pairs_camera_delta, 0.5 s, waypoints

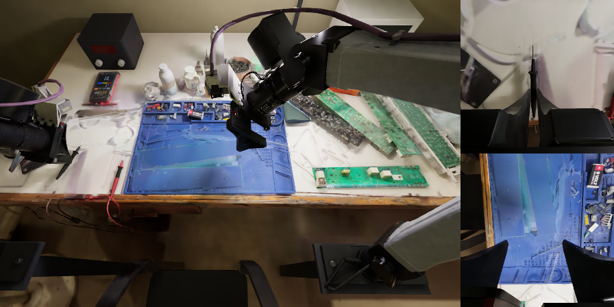R 21 -52 496, -65 37 66, 2 -86 50, 86. L -438 12 560, 5 10 99, 98 18 -6, 9. Camera 524, 0 -50 -87

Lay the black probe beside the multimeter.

R: position x=+0 y=+0 z=+0 rotation rx=+0.0 ry=+0.1 rz=+0.0 grip=+1 | L: position x=-12 y=-102 z=-6 rotation rx=+4.4 ry=+0.8 rz=-3.7 grip=-9
